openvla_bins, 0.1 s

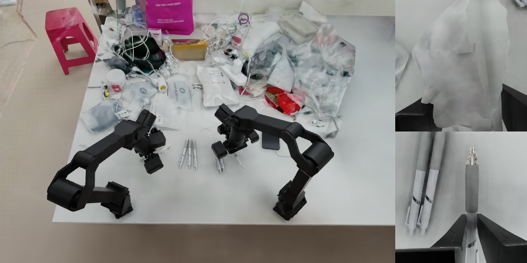R 147 81 953, 0 53 85, 89 -38 24, 8. L -183 100 934, 16 43 89, 47 76 -45, 42. Camera 913, 1 -51 -86

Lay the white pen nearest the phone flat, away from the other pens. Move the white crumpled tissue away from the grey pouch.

148 136 125 127 135 139 0 144 142 121 128 135 139 125
